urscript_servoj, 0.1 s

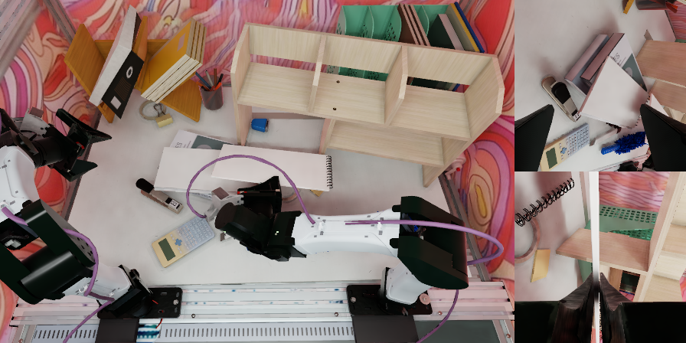R joints 74 96 58 -9 65 -43, 257 -24 171, 95 1 -32, 32 -4 95, 5. L joints 38 86 72 -45 41 -18, 332 414 207, 71 -27 -65, 40 -60 70, 93. Camera -112 14 849, 50 0 -86, -1 -100 -1
servoj([1.2837, 1.6781, 1.0123, -0.1596, 1.1288, -0.7490]) # right
rq_move(241) # right
servoj([0.6689, 1.5030, 1.2577, -0.7781, 0.7152, -0.3211]) # left
rq_move(0) # left

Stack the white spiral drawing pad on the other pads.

servoj([1.2891, 1.7746, 1.1799, -0.3218, 1.1028, -0.6871]) # right
rq_move(255) # right
